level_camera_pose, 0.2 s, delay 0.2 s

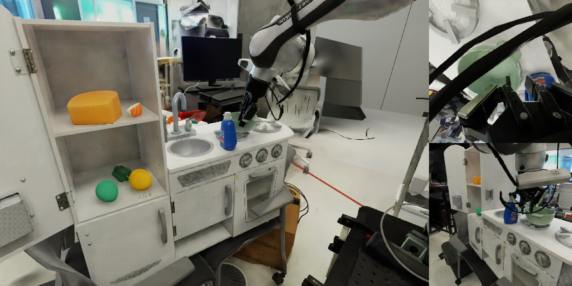R 98 263 807, -31 94 17, -2 17 -98, 33. Camera 606, 0 40 92, 100 0 0
R524566452469594517498517402033

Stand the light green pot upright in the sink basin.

R524566452469594517498517402000
